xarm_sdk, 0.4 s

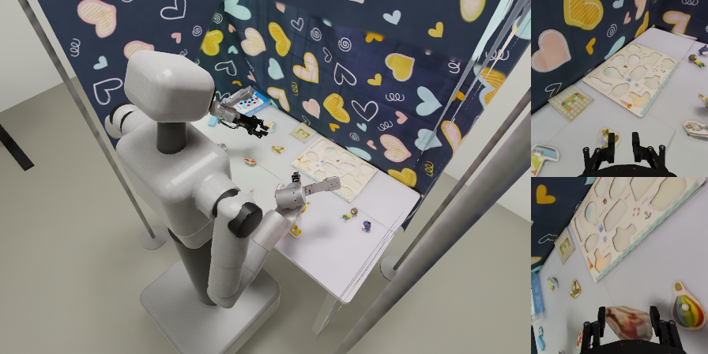R 369 -134 97, 63 33 -70, -37 -66 -65, 57. L 446 121 142, 56 -68 -48, -75 -65 4, 23. Camera -247 -557 1118, 43 42 -80, 70 -72 0
right.set_servo_cartesian([368.5, -134.4, 97.0, -137.3, -17.5, -44.8])
right.set_gripper_position(692)
left.set_servo_cartesian([446.3, 120.7, 141.9, 175.4, -61.4, -45.0])
left.set_gripper_position(275)

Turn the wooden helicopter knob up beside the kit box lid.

right.set_servo_cartesian([399.3, -85.7, 111.7, -132.6, -9.0, -50.8])
right.set_gripper_position(202)
left.set_servo_cartesian([439.7, 79.2, 148.7, 175.0, -63.5, -53.4])
left.set_gripper_position(270)
